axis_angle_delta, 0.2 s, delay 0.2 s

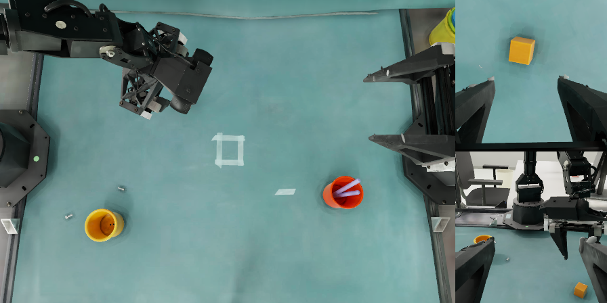R -1 -183 306, 1 100 2, 100 -1 4, 66. L 118 104 110, 9 -24 -97, -88 43 -19, 51. Camera -132 6 668, 21 -1 -98, -1 -100 1

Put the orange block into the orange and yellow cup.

right position: 0.0 0.0 0.0
left position: 1.3 -1.4 -1.8; rotation: 0.86 0.19 -0.47 9.6; gripper: 5.0
